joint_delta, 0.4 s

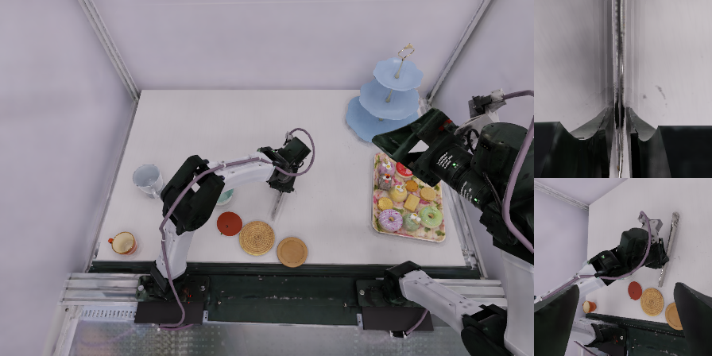R joints 22 53 99 -67 0 46, 181 -205 442, 87 36 -35, 3 -73 -68, 86. L joints -47 118 83 -31 -13 -27, 324 -6 31, 44 -13 -89, -29 -96 0, 9. Camera -178 14 941, 50 3 -86, 3 -100 -2

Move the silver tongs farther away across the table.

L510479543434499506491
